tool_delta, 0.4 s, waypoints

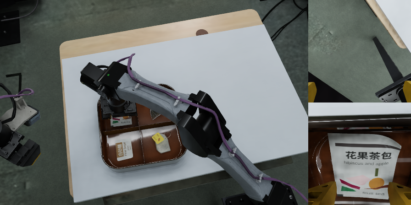R -111 823 344, -5 100 4, 99 4 14, 53. L -352 683 195, 0 100 -1, 88 0 -48, 92. Camera 852, 0 91 42, 100 0 0

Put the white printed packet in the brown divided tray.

R500497488500500497501 L500499500500500501501
